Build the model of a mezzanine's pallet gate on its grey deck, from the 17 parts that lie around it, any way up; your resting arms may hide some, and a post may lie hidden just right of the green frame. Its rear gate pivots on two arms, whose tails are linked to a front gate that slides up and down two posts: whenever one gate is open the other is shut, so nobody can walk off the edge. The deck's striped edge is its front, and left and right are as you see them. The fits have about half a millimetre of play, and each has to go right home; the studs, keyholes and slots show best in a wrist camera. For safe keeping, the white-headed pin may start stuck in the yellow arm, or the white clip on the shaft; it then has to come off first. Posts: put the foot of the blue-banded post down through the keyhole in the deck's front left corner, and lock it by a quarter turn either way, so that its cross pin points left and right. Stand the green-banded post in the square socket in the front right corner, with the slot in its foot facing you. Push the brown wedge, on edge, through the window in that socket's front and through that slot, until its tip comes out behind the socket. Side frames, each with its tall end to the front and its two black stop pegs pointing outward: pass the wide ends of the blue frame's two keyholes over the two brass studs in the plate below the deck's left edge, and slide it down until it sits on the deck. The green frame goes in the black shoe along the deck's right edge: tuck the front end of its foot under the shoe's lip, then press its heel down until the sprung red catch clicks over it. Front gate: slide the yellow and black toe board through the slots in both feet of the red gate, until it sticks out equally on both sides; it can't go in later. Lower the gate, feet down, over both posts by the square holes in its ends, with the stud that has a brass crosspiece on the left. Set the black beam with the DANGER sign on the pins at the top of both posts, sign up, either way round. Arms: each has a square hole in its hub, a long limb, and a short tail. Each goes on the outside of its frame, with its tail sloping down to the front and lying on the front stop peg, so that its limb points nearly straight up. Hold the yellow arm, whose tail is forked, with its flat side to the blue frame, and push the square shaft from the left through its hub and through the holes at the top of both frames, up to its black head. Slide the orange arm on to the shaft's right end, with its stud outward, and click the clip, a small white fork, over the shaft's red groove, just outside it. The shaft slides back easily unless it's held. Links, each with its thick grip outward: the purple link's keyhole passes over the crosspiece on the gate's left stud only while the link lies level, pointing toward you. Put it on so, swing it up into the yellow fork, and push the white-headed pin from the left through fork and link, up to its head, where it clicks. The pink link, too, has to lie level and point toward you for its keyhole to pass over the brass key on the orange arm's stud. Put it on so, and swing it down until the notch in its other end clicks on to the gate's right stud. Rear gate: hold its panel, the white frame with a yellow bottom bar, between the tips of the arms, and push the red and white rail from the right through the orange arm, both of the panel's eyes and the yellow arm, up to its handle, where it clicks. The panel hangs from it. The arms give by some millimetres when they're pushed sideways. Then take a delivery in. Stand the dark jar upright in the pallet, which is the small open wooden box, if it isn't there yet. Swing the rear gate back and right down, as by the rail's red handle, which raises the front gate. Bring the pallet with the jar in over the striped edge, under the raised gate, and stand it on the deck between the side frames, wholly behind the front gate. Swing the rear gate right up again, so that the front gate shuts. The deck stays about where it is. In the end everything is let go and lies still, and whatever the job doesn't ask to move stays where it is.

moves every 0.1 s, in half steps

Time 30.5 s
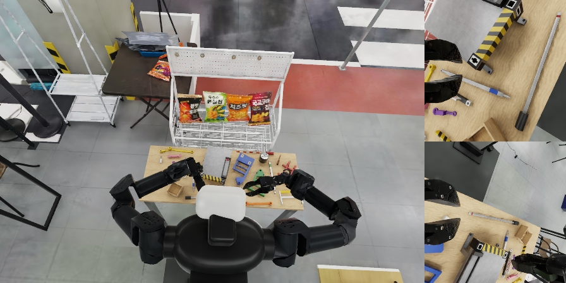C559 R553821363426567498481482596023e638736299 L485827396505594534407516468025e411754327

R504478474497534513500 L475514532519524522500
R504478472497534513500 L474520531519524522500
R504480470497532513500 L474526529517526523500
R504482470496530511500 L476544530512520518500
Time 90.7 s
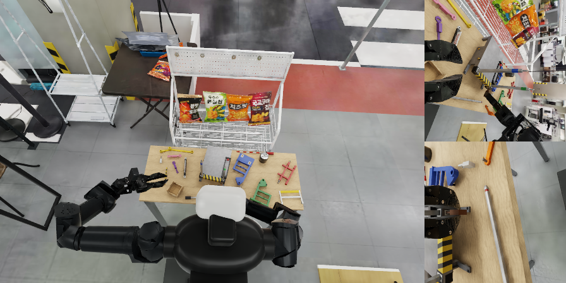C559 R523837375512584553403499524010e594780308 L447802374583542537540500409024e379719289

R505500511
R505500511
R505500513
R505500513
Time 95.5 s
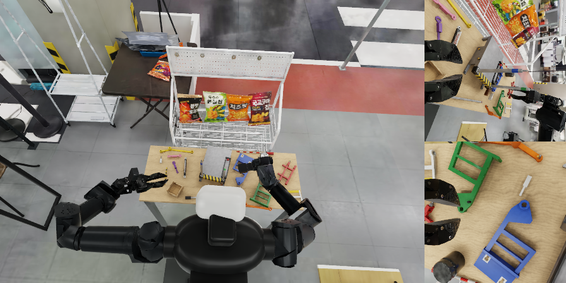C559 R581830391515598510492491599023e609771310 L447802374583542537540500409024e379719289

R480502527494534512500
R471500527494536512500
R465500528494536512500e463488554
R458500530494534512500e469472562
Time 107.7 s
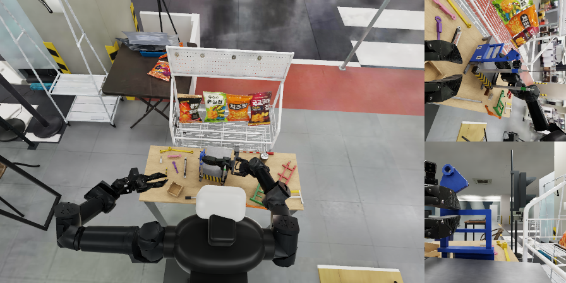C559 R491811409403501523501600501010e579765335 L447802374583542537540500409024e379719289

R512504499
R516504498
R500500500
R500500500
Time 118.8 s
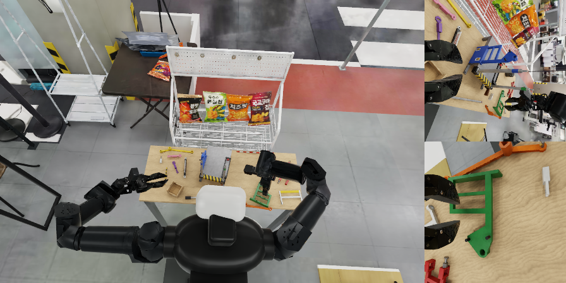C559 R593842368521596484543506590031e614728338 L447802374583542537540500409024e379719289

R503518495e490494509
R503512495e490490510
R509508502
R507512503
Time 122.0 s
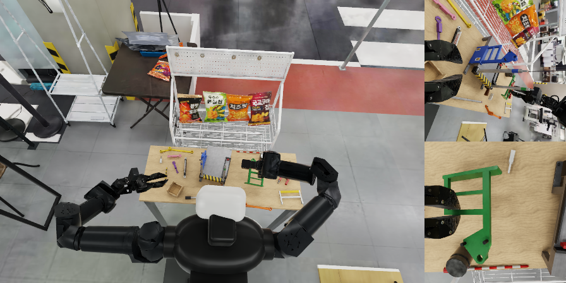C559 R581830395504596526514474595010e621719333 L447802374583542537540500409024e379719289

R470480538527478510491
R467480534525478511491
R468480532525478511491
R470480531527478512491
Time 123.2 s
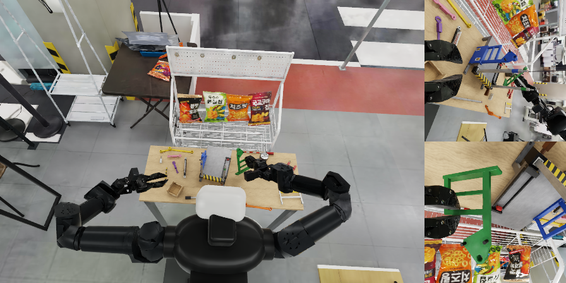C559 R559817413460564566485425564010e631722320 L447802374583542537540500409024e379719289

R474488510525480511491
R473488508525480509491
R471488507525478509491
R470486505525478511491
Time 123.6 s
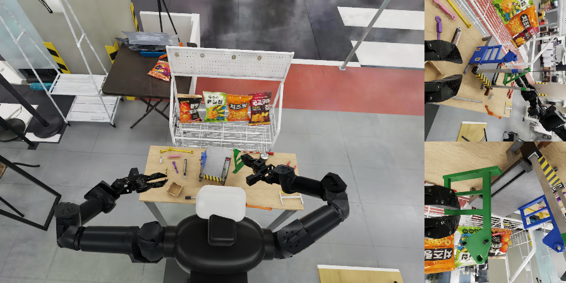C559 R551812415443544569483411542010e630725321 L447802374583542537540500409024e379719289

R472488502525478511491e490526509
R471488498525478509491e486528511
R469486501527478510491
R467484499527478510491
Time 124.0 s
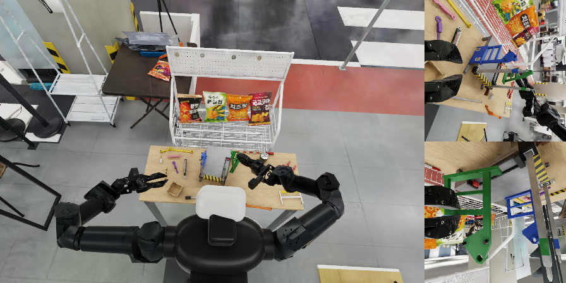C559 R544808415428525565485403521010e627730324 L447802374583542537540500409024e379719289

R469488497525478511491
R468486495525478511491
R472486492525480509491
R475488491522482507491
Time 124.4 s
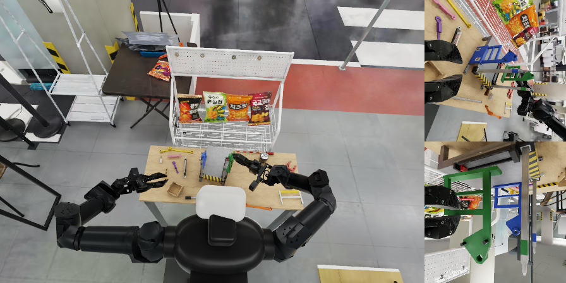C559 R537804413417508556491400500010e621735329 L447802374583542537540500409024e379719289

R480492494515486505491
R487502495511492504491
R491508496507494505491
R492516494505494503491
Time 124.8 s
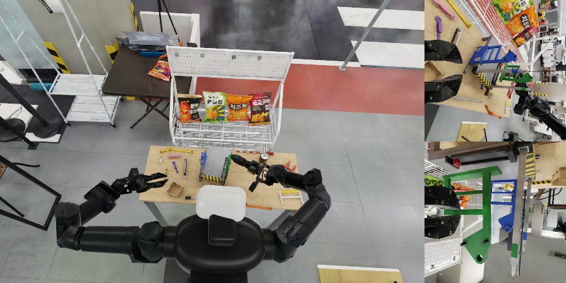C559 R534805412414501550494400492010e617738331 L447802374583542537540500409024e379719289

R493514495506496501491
R492512494506496501491
R492512494507494503491
R495510497
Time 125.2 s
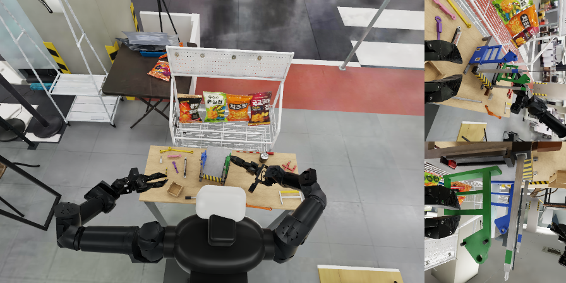C559 R533807411412497547496401487010e614741333 L447802374583542537540500409024e379719289

R500508498
hold
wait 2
R501504496
R501510494
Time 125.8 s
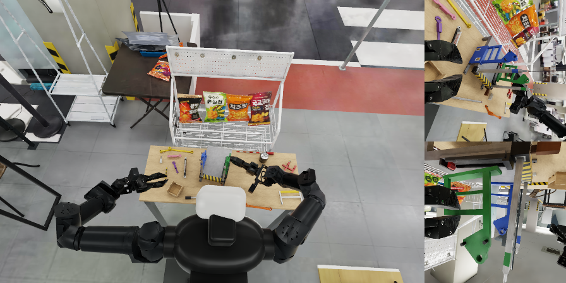C559 R533808410412497547496401487010e614742333 L447802374583542537540500409024e379719289

R500512492502500502491
R501508494
R500506498
hold
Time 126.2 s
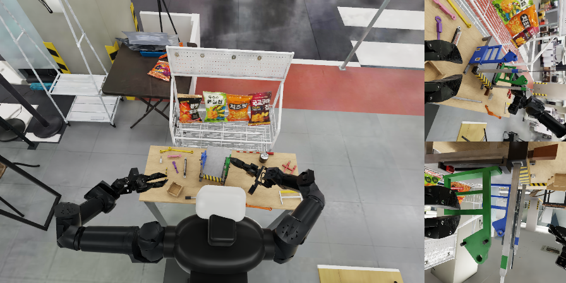C559 R533809409412496547497401486010e613743333 L447802374583542537540500409024e379719289

hold
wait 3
R498502500498502500491
R498504500
R500506498
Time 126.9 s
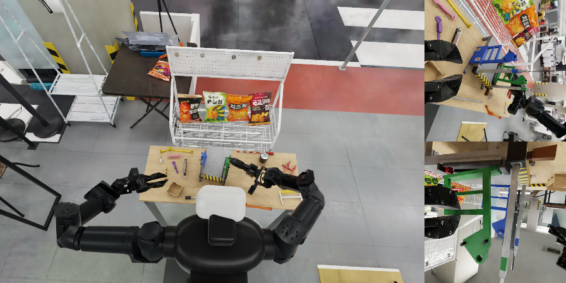C559 R533810409412496548497401487010e613743333 L447802374583542537540500409024e379719289

R500504500
R500504502
R500506502
R500506502
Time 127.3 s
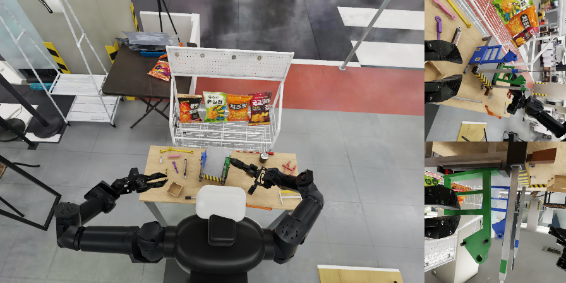C559 R533811409412496548497401486010e613744333 L447802374583542537540500409024e379719289

hold
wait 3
R500498500
R500498498
R499498494
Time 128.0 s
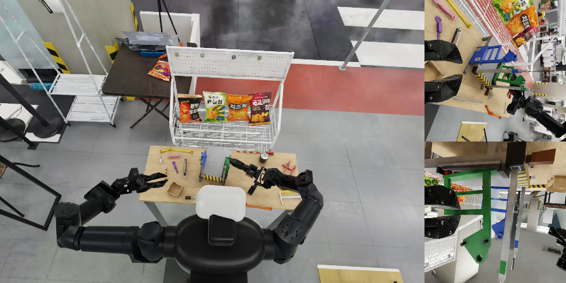C559 R533811409412496548497401487010e613744333 L447802374583542537540500409024e379719289

R498498490
R497498488
R497498488
R498498492
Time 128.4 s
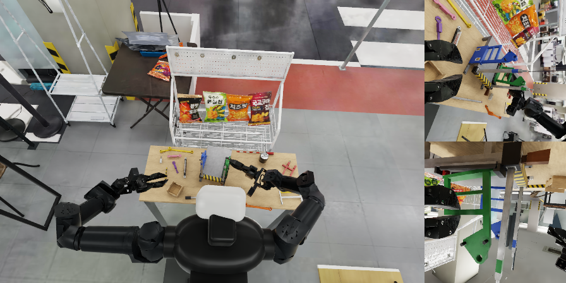C559 R532811407413496548497401487010e614744332 L447802374583542537540500409024e379719289

R499498494
R500500500
hold
hold
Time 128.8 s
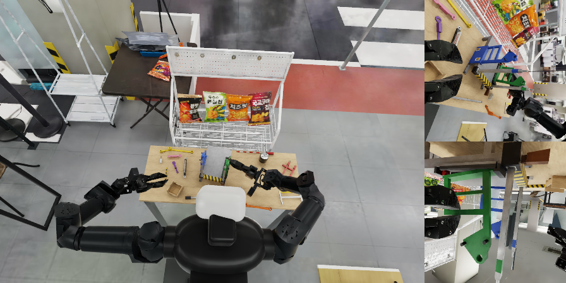C559 R532811407412496548497401487010e614744332 L447802374583542537540500409024e379719289

hold
hold
R500500502498500500491
R501504504494500501491
R501506504490500502491
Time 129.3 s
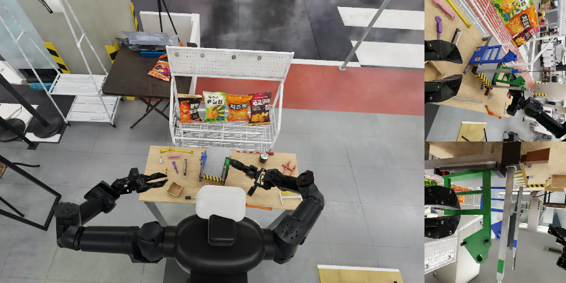C559 R532812408412497548498401489010e613744332 L447802374583542537540500409024e379719289

R501506506490500502491
R501506506490498502491
R501508506490500502491
R501508506490500502491
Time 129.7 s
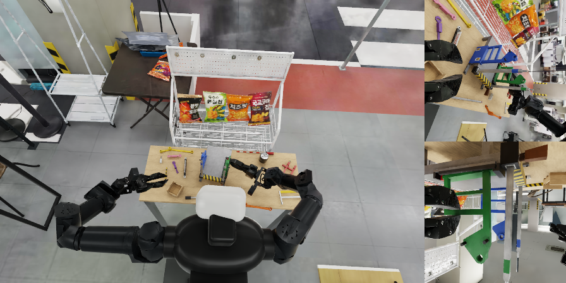C559 R533813409412499548499400495010e612744333 L447802374583542537540500409024e379719289

R502508508490500502491
R501508506494500501491
R501506504
R500504502
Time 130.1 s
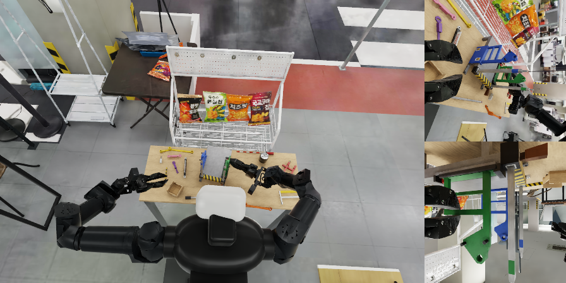C559 R533814410412499548500400500010e610745334 L447802374583542537540500409024e379719289

hold
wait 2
R500502500498500498515
R500502500498500498515
R500502500500500500512
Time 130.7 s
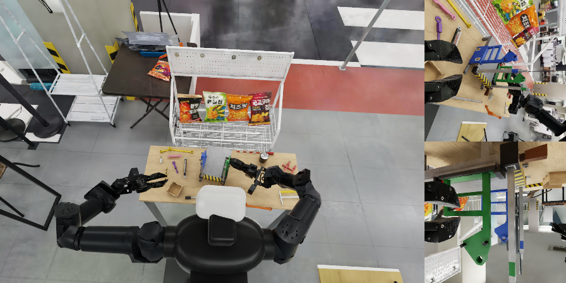C559 R533814410412500548500400501020e610745334 L447802374583542537540500409024e379719289

R502498500500500502505
hold
hold
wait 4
R513498493
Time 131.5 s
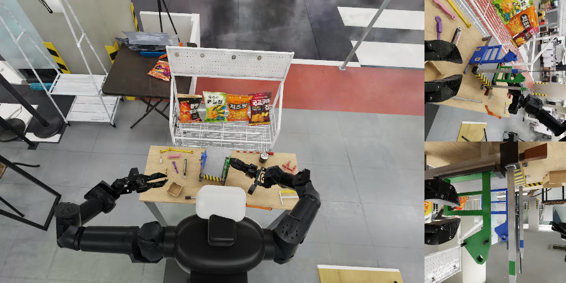C559 R533814410412500548501400500023e610745334 L447802374583542537540500409024e379719289

R524496486502500500500
R546498475
R559498470
R543500480
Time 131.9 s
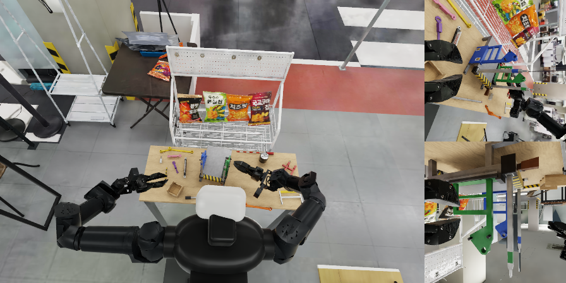C559 R541814405412499548501400500023e615744331 L447802374583542537540500409024e379719289

R543506490498508484500
R554510494496512472500
R570506492497514468500
R564504492497514468500
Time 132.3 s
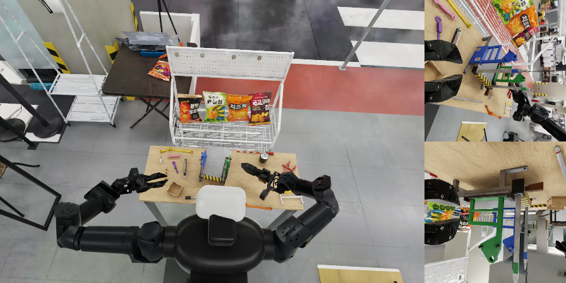C559 R554818403419519555480402504023e626735323 L447802374583542537540500409024e379719289

R562504492497514468500
R562504492497514468500e547468438
R562504494497514468500e541474437
R563502496497516468500
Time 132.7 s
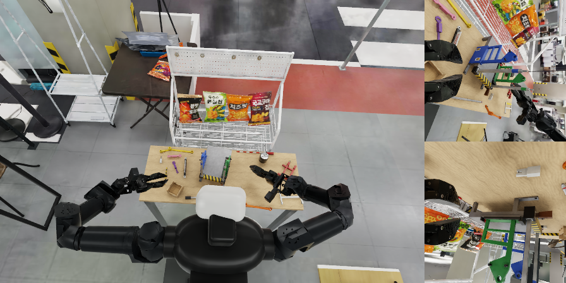C559 R568821401433541562456411511023e635729311 L447802374583542537540500409024e379719289

R563502496497516468500
R562502494497514468500
R562504494497514468500
R563504496497514468500
